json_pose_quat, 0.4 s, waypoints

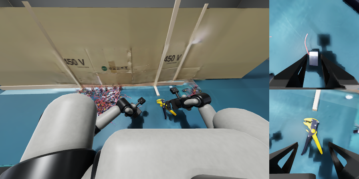R 412 -224 100, 48 14 -86, 28 -96 0, 90. L 378 34 38, 30 -35 -88, -76 -65 0, 39. Base. Camera 64 58 616, 70 0 -71, 0 -100 0
{"right": {"position": [0.412, -0.224, 0.100], "rotation": [0.037, -0.955, -0.138, -0.258], "gripper": 0.090}, "left": {"position": [0.378, 0.034, 0.038], "rotation": [0.099, 0.880, -0.409, 0.219], "gripper": 0.039}, "base": [0.000, 0.000, 0.000]}

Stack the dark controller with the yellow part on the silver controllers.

{"left": {"position": [0.380, 0.036, 0.056], "rotation": [0.102, 0.880, -0.409, 0.218], "gripper": 0.041}}
